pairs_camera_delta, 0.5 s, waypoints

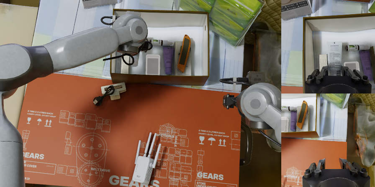R 286 24 1162, 0 0 100, 100 3 0, 39. L -18 -156 1295, 3 0 100, 100 8 -3, 35. Camera 1329, 0 -26 -97

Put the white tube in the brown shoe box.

R: position x=+0 y=+0 z=+0 rotation rx=-0.1 ry=+0.0 rz=+0.1 grip=+1 | L: position x=+9 y=+34 z=+76 rotation rx=-0.1 ry=-1.3 rz=-3.0 grip=-35
